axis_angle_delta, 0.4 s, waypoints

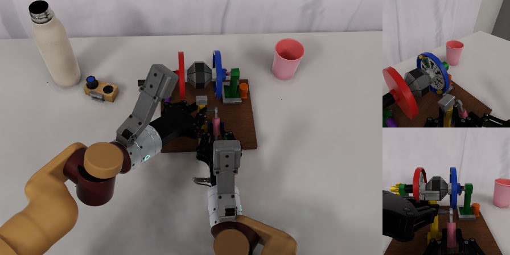R 592 -35 58, 99 -1 -11, -1 -100 0, 13. L 617 -2 93, 64 -67 -38, -71 -70 3, 13. Camera 172 42 774, 51 -3 -86, -6 -100 0

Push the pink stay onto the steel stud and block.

right position: 0.0 0.7 0.1; rotation: -0.77 -0.39 0.50 0.2; gripper: 0.0
left position: 0.0 0.0 0.0; rotation: -0.81 -0.31 0.49 0.1; gripper: 0.0
